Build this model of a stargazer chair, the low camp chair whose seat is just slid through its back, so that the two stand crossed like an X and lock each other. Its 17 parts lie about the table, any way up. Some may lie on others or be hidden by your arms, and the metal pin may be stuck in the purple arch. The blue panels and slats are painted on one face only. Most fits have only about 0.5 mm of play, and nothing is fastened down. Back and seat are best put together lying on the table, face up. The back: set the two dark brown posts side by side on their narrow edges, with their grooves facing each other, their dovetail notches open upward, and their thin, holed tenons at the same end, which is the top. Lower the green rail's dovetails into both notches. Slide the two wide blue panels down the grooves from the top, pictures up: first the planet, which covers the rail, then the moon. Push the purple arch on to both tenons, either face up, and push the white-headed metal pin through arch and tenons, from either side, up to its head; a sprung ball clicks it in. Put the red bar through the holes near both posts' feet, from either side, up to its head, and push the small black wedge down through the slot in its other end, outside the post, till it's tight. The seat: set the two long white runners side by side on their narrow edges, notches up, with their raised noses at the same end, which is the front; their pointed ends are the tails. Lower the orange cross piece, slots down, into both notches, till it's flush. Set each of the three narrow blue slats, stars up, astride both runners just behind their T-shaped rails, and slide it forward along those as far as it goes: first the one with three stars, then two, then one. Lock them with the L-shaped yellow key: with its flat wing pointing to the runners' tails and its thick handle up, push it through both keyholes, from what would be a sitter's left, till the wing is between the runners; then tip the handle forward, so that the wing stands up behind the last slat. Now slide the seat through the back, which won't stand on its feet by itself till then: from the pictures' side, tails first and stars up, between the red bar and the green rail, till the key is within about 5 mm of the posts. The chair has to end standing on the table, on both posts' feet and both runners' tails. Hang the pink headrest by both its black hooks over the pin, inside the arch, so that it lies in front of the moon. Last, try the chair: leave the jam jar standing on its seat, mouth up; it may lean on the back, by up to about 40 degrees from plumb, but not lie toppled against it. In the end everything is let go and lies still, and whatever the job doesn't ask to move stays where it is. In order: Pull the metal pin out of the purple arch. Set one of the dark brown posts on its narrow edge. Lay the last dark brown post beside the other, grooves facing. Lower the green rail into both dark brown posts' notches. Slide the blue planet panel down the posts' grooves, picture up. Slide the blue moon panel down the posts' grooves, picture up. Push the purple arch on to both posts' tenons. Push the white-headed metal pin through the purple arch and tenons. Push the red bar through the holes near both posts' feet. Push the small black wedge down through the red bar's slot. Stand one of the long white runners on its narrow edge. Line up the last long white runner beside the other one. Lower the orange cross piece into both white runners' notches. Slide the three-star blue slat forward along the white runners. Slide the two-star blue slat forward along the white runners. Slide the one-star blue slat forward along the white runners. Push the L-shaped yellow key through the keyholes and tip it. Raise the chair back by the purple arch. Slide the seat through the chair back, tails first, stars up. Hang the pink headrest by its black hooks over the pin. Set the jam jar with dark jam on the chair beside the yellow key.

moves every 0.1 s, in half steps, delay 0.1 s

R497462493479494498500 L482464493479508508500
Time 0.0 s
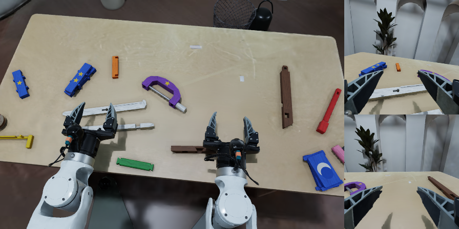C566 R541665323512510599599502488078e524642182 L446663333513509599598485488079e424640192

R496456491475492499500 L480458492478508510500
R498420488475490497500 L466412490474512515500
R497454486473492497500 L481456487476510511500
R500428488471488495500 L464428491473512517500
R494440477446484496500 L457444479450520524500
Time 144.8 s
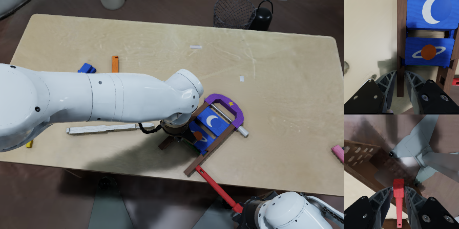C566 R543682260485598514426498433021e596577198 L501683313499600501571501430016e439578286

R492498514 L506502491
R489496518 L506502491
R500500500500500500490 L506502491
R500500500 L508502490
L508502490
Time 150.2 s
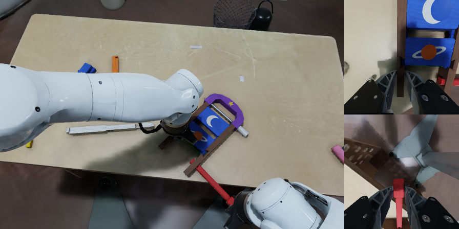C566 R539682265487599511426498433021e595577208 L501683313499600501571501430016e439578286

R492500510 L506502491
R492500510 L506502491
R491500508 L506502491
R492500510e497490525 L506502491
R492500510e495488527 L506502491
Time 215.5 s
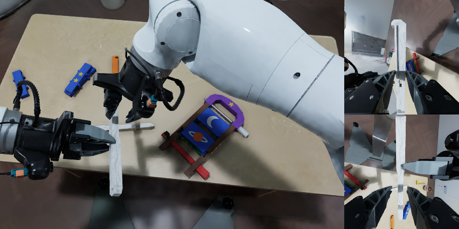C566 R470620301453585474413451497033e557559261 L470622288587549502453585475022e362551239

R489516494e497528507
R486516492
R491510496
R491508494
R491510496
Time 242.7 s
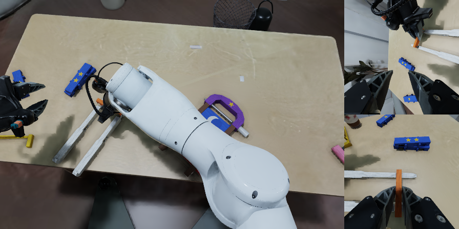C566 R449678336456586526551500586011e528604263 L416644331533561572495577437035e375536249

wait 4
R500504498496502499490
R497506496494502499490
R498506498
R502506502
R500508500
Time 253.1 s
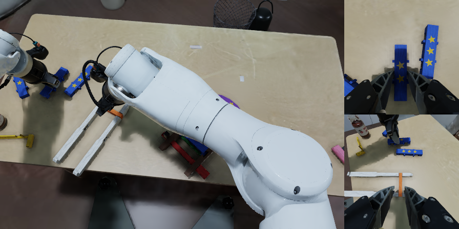C566 R453661333456587524551502586021e538592266 L400684362511597523590501455027e398577281

hold
hold
L498506500
L502512498
L502510498
L500504500500498500514
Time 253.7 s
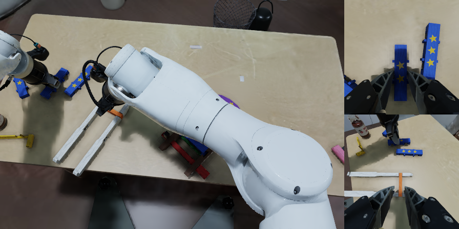C566 R453661333456587524551502586021e538592266 L400685361511597523589501455027e398578281

L500500502500498500514
L498500500500500500512
hold
hold
hold
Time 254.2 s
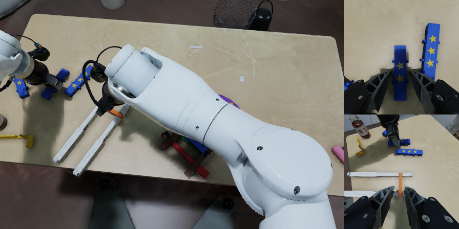C566 R453661333456587524551502586021e540592266 L400685362511597524590501455040e398577281

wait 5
R530496496 L497478494
R560492493 L496458491
R566490494 L497450494
R561490491 L529464501500506500505
R561490491e551466488 L554476504500510500505
R560492495e545462490 L567484508500512500500
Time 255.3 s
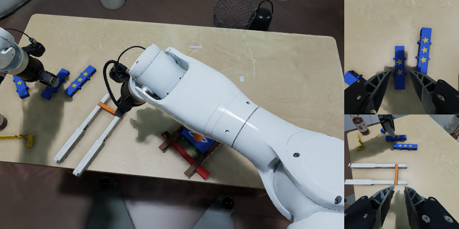C566 R468659331455586523551503586021e550589263 L403678360511597523588501453044e395571280

R538494499 L542488506500508500500
R514498497 L534490506502506500500
L533492504500506500500
Re499480504 L537490503500508498500
Re497474507 L529490505502506498500e502500502
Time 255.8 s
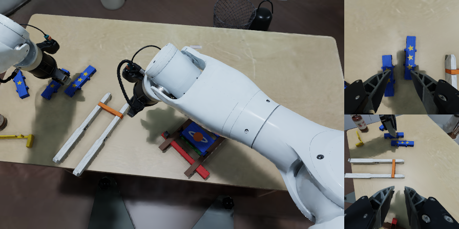C566 R473658331455586524551503586021e555585262 L412676361513597522585501447044e398569281

L523492504
L521496502500502500500
L518496501500504500500
L521496502
Re495474505 L521494502500504500500
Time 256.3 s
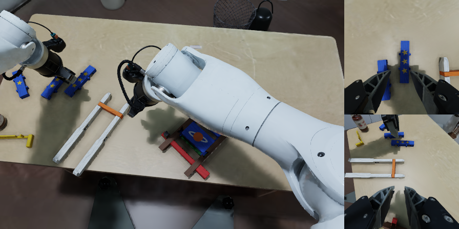C566 R473658331456587524551502586021e555582263 L416675361513597522583501445044e399569282

Re495472507 L519494503
R505500503 L511496502
L506498501
L504498501
L504498501
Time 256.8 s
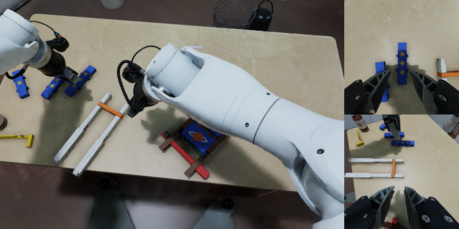C566 R473658331456587524551502586021e555580263 L418674362513597522583501444044e400568282

L504498501
L504498501
hold
hold
hold
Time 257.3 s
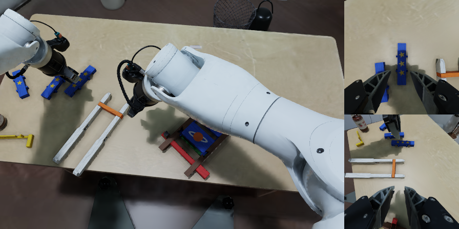C566 R473658331456587524551502586021e554579264 L418674362514597522583501444044e401569282

hold
L503518506
L506534509
L507540505
L505528503
L505522503
L505520503498500498500
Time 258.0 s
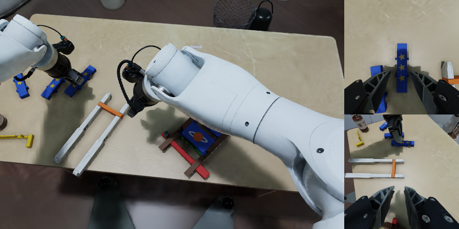C566 R473658331456587524551502586021e554579264 L419680364513597522583502444044e404575284

L502520502
L498514502
L500514500
L502516502
L502518502
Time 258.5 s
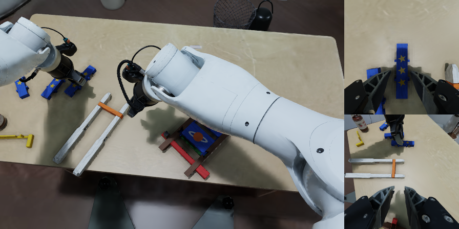C566 R473658331456587524551502586021e554579264 L420684365514597521583501444044e407579284

L500516500
L500510500500500500460
L500504500500500500460
L502502500500500500470
L500502498500500500474
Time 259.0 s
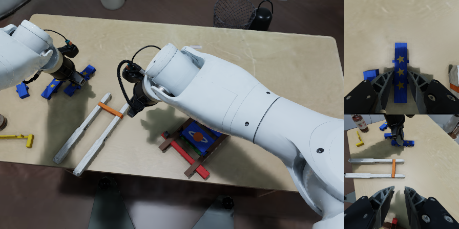C566 R473658331456587524551502586021e554579264 L420686365514597521583501444027e408581285

L500502498500500500474
L500502498500500500474
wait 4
L500484498
L500466498
L499452504
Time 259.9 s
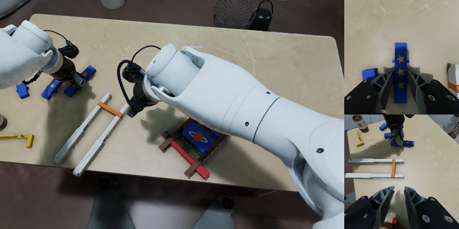C566 R473658331456587524551502586021e554579264 L421683364514597521583500444027e406578284

L497450507
L507466474500530500490
L520480443502558500490
L523488427500564500490
L525486426500566500490
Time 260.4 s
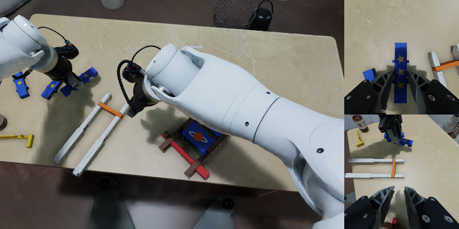C566 R473658331456587524551502586021e554579264 L425677354521597515559500419027e401567282

L523486428500566500490e468468484
L523486428500566500490e470476483
L531488429499564496490
L529492429500564498490
L523494428500566500490
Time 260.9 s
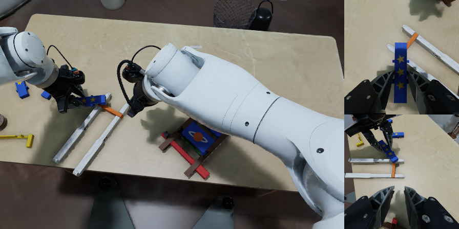C566 R473658331456587524551502586021e554579264 L432675335527596500500500400027e396560279

L525494426500566500490
L526496430500564500490
L524498432500562500490e499488496
L515516461500538500490e498508500
L510530486500512498490
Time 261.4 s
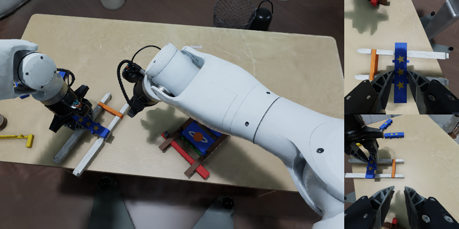C566 R473658331456587524551502586021e554579264 L438676318524596486449500414027e397556279

L500524498
L498508502
L499500506
L499500504
L499498504
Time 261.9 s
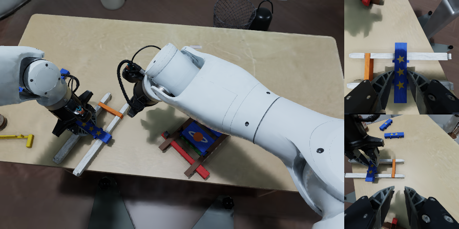C566 R473658331456587524551502586021e554579264 L438679318524596486449500414027e397558279

L499498504
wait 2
L501500504502500502490
L503504506
L505504503501500504490
L503506504
L502506502
L500508500
